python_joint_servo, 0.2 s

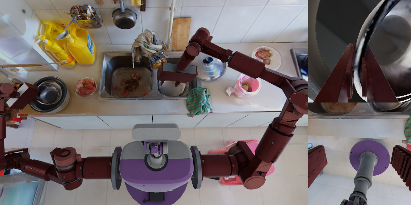R joints 64 80 -24 -79 145 78 58, 398 -72 371, 0 23 -97, -1 -97 -23, 70. L joints 29 18 -63 -80 -82 97 -45, 414 746 122, 16 -15 -98, 68 -70 22, 5. Camera 12 2 1221, 32 0 -95, -2 -100 -1
right.servo_j([1.124, 1.404, -0.415, -1.381, 2.527, 1.356, 1.014])
right.gripper.move(0.070)
left.servo_j([0.503, 0.321, -1.105, -1.397, -1.431, 1.687, -0.786])
left.gripper.move(0.005)

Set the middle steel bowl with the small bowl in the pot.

right.servo_j([1.122, 1.407, -0.413, -1.381, 2.527, 1.352, 1.013])
right.gripper.move(0.069)
left.servo_j([0.626, 0.328, -1.098, -1.392, -1.426, 1.570, -0.773])
left.gripper.move(0.000)
